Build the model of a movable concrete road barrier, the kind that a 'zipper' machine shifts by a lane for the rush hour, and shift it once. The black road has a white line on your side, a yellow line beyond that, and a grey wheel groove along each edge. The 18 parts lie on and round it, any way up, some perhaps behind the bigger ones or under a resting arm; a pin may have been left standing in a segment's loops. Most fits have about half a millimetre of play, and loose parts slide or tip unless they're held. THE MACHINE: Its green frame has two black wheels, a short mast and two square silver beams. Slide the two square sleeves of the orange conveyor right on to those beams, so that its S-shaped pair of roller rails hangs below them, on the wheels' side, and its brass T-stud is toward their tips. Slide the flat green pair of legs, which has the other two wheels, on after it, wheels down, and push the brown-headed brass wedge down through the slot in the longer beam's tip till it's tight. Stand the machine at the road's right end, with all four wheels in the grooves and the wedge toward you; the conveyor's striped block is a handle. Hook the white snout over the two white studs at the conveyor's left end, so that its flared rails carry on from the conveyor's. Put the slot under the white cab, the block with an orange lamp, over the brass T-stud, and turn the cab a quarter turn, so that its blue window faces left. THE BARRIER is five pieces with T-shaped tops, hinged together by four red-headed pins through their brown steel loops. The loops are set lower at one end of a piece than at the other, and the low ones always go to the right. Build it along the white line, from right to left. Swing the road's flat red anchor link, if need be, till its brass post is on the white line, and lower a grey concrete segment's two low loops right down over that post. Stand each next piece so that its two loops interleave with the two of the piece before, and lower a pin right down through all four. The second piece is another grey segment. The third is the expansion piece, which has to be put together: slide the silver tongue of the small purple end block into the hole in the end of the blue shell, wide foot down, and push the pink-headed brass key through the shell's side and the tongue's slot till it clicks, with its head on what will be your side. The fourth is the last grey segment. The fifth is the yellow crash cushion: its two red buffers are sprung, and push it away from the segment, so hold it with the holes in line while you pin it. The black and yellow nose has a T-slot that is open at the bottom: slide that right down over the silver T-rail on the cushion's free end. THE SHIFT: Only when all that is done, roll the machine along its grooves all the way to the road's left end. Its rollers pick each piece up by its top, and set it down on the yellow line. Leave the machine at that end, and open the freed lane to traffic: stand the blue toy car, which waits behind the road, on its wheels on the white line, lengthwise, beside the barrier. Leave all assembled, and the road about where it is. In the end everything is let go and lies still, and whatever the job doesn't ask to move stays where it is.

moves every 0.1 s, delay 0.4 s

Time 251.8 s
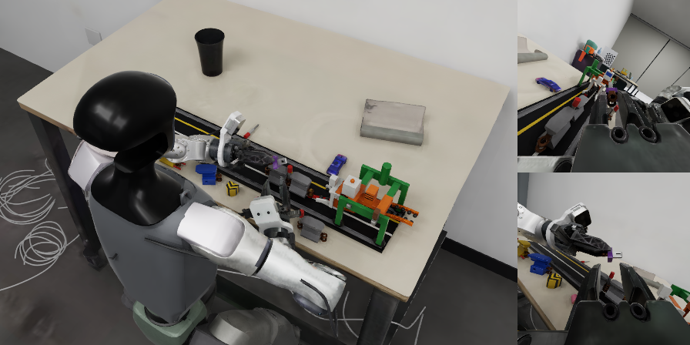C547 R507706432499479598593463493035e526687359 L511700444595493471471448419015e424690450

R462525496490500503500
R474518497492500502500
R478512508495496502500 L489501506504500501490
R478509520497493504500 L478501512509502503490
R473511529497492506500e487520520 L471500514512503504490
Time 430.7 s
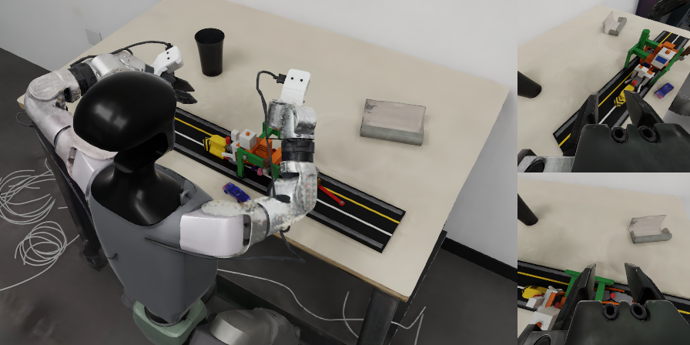C547 R525694471528562573595494468041e519680400 L468694490576562522523506403036e403660447

R504512480496486501500 L537494502502487504500
R503511478497486502500 L539493500502487502500
R502511477497486502500 L539492498502487501500
R501510476498486502500 L539491496502486499500
R499510474498486502500 L538490495501486498500
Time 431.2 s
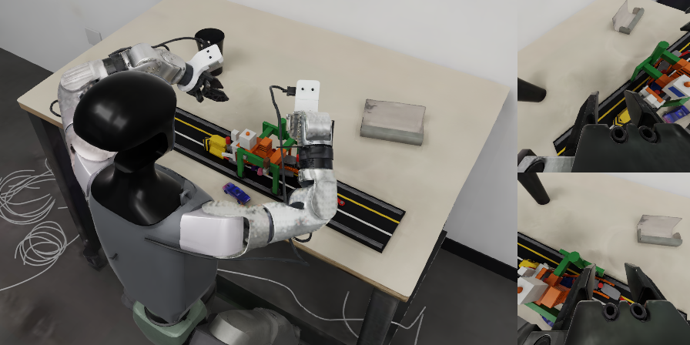C547 R528697464511566574599493491041e526677392 L485692490564568535536514408036e417661454

R500510473499487502500 L537490493501486496500e542511498
R498510471499486502500 L538489489500486494500e541515495
R497511468500485502500 L537488485499485492500
R498509470501487502500 L530487487500486493500
R496509469502486501500 L525492482499487492500
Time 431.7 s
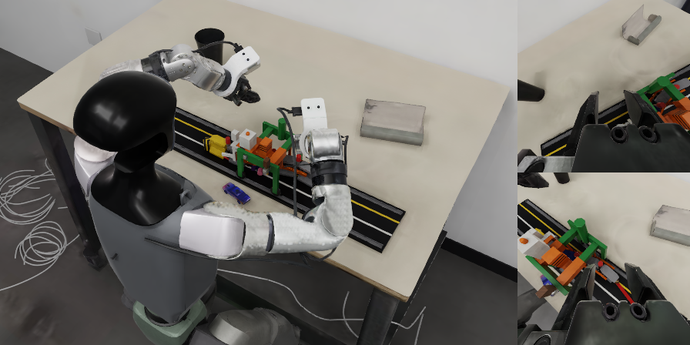C547 R527702453493569572599496513041e531675380 L503691488556568548554515417036e435663456

R496508469502486501500 L520496479498488492500e524521488
R497508468502487500500 L519497476497489492500e523524487
R499503481502492500500 L513492484500493494500
R500502485503494500500 L502492493503493496500
R502501486503495500500 L496499493503494498500
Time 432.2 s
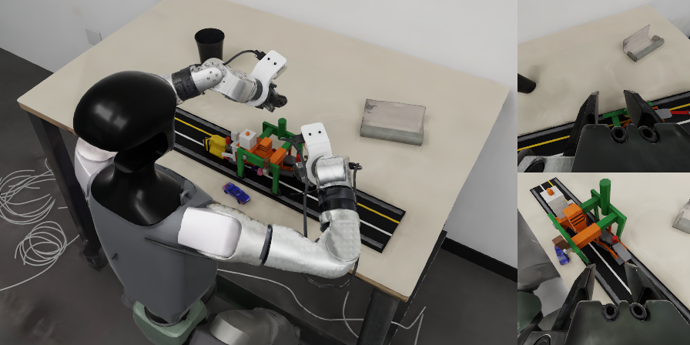C547 R524708439475569568594500535041e532674366 L514692481550565557572506431036e448669453

R503504483502496499500 L498501488502496498500
R503501487503496499500 L500499488502497498500e505515493
R504501489502497499500 L501498489502498498500e506514492
R505500491 L500496492503499498500
R506500491501499499500 L499494496504498499500
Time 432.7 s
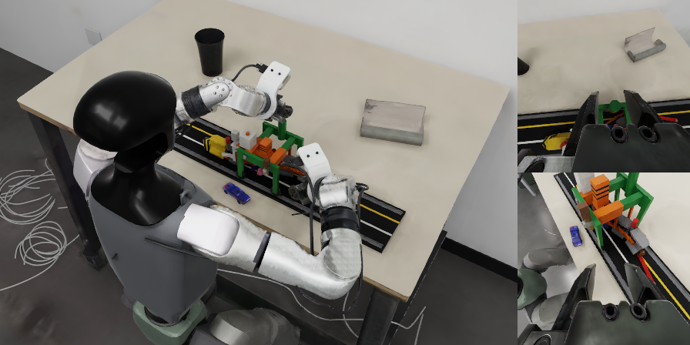C547 R522711430465568565588501547041e531673358 L515694477545565561580501440036e452677449

R505501491 L501495494503499499500
R506501491502499499500 L501496493502499499500
R506501492 L501497493502500498500
R506499495 L503495493503501498500e504506495
R507499497 L505494494503502498500e505504495
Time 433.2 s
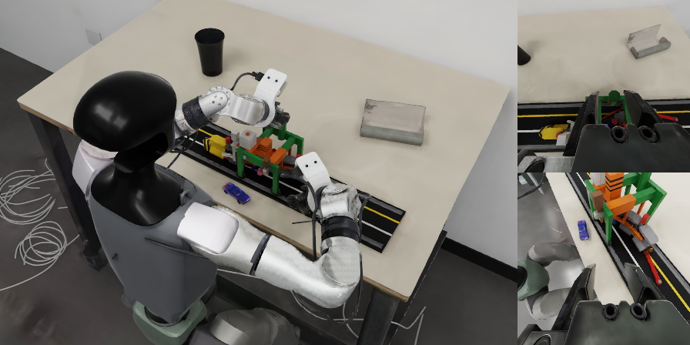C547 R520712426460566564585501553041e530672354 L513696474542566562583500444036e453682447

R507499498 L505492496504502499500
R508500498 L504492498504502499500
R508500498 L504493496503502499500
R508500498 L504493496503502499500
R506500499 L504494496503502499500
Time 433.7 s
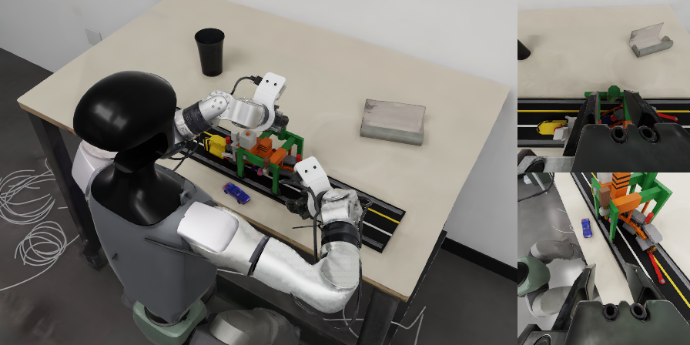C547 R520712425459565564584500554041e529672352 L513697473541566563584499446036e453685446

R504500499 L503495498
R503500500 L502497499
L501498499
hold
hold
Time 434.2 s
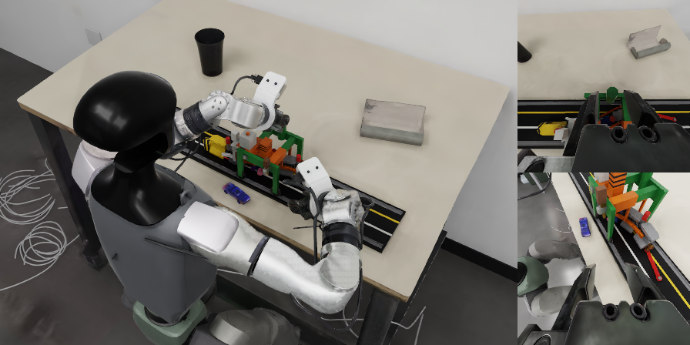C547 R521712424461566564585499553041e529672352 L513696473542565564584499445036e454684446

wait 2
L502507502
L504513504
L504517506
L502517506
L501512504
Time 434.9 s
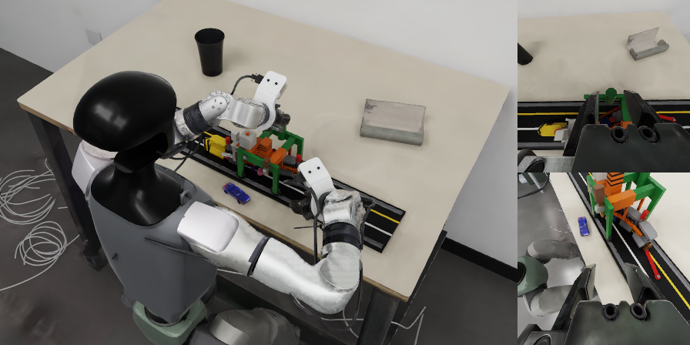C547 R522712424461566565585499552041e529672352 L514695472543564564583500444036e454684446

L500510504
L500510504
L500512504
L500512505
L500512504
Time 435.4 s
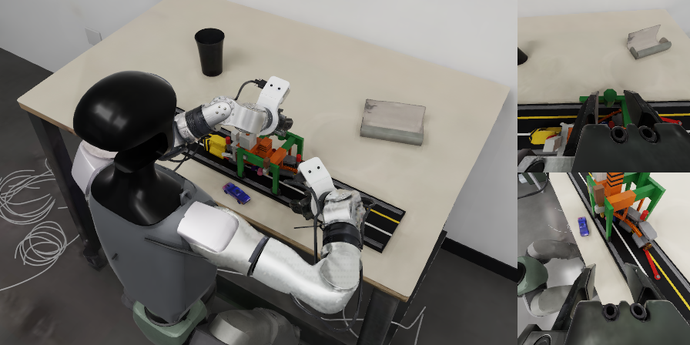C547 R522712424461566565585499552041e529672352 L515700474543563564583500444036e454685445

L500509503
L499507502
L499505502
L499504502
L499504502
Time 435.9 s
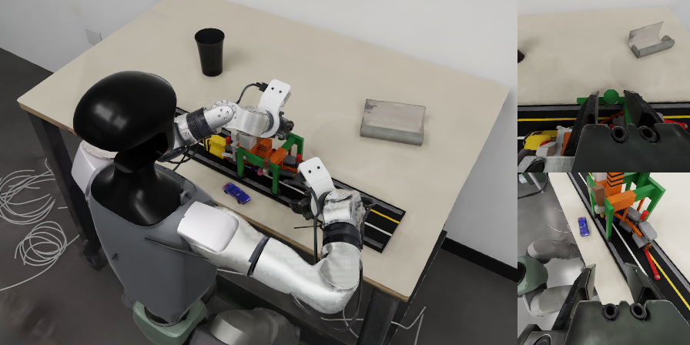C547 R522712424461566565585499552041e529672352 L516703475543563564583500444036e454686445

L499503501500499501464
L499502500500500501464
L499502500500500501478
L499502500499500500483
L499502500499500500483
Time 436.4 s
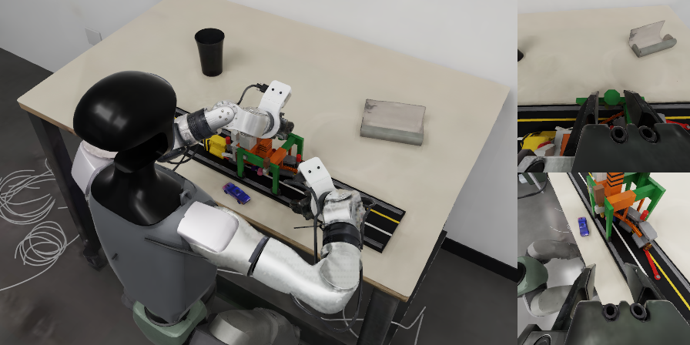C547 R522712424461566565585499552041e529672352 L516703475543564564583500444023e454686445

L499502500500500500483
hold
hold
hold
hold
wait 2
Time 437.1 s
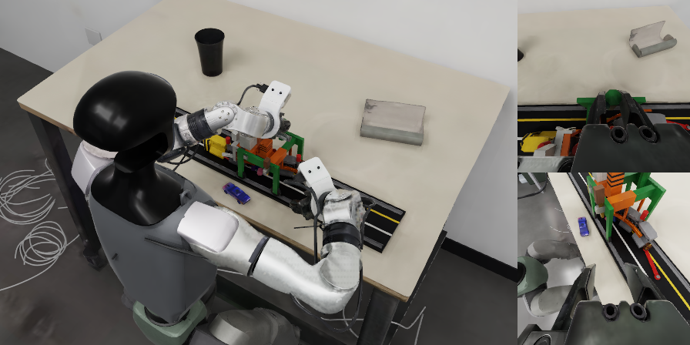C547 R522712424461566565585499552041e529672352 L516703475543564564583500445018e453686445

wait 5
L493501504
L487501508
L482501511
L481500513
L481500513
L481500512
L481500512
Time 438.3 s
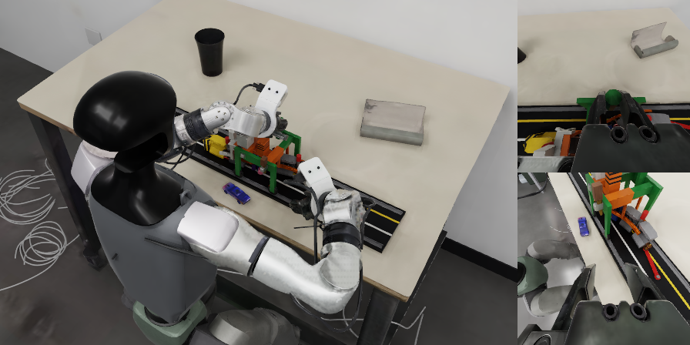C547 R522712424461566565585499552041e529672352 L513703478543562565583500445018e450687446

L481499512
L480500512
L480499512
L481499512
L481500512
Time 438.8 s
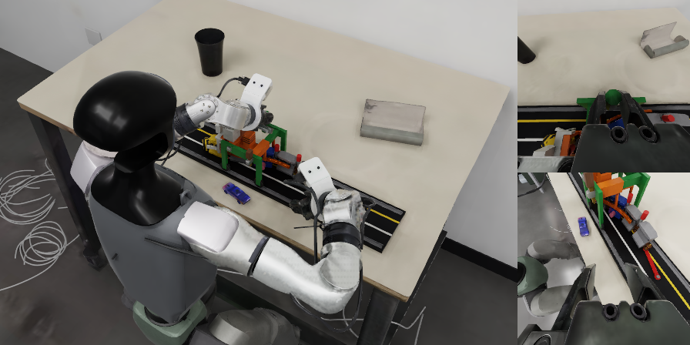C547 R522712424461566565585499552041e529672352 L505703483543563565583500445018e443688449

L481499512
L481499512
L481499512
L481499512
L481499512
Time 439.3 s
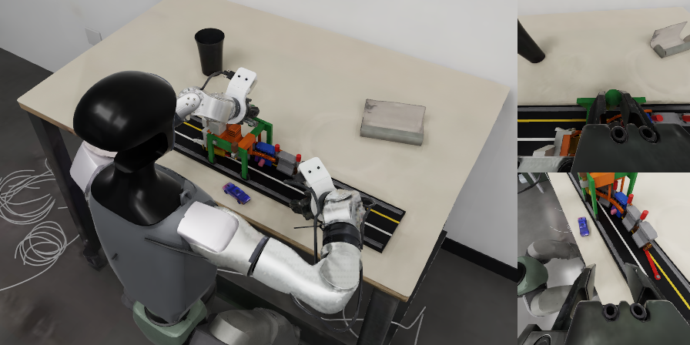C547 R522712424461566565585499552041e529672352 L497703489543563565583500445018e436688451

L482499512e488501500
L481499512e488501500
L481499512
L480499513500499499490
L481499512
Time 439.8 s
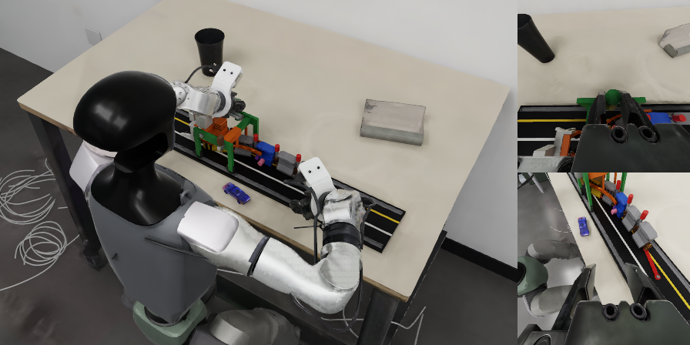C547 R522712424461566565585499552041e529672352 L489704494543563565584500445018e429687452

L481499512
L481500513
L481500513
L481500513
L480499513
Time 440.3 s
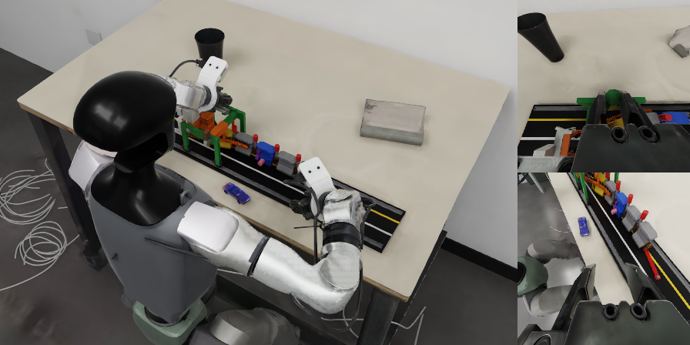C547 R522712424461566565585499552041e529672352 L480704499543563565584500445018e423686452

L480499514
L480499514
L480500514
L479500514
L479499514
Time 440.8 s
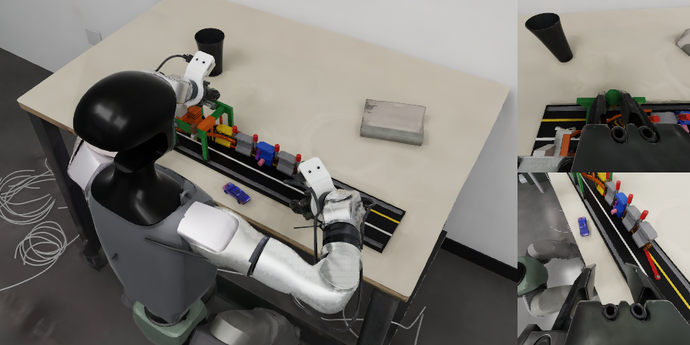C547 R522712424461566565585499552041e529672352 L473704504543563565583500445018e418684452

L479499514
L480499513
L480500513
L480500513
L481500513
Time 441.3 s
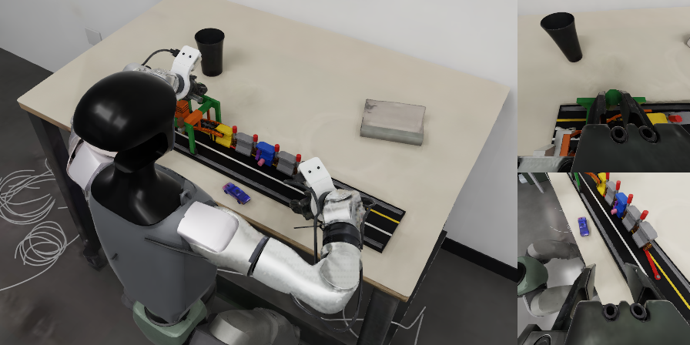C547 R522712424461566565585499552041e529672352 L465704510543563565584500445018e413681452

L484500511
L487499509
L492499506
L493499505
L493500505
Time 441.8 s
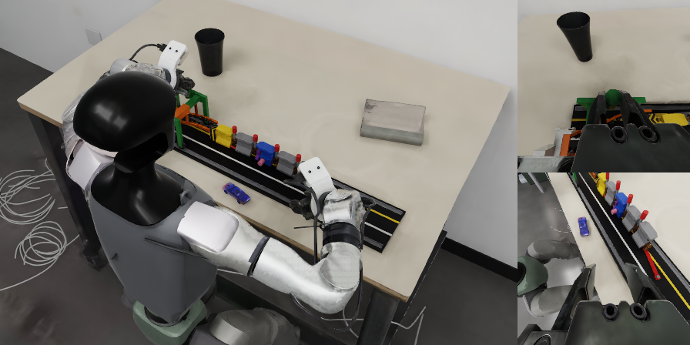C547 R522712424461566565585499552041e529672352 L457704514543563565583500445018e410679451

L492499505
L492499506
L492499506
L494499504
L496499502
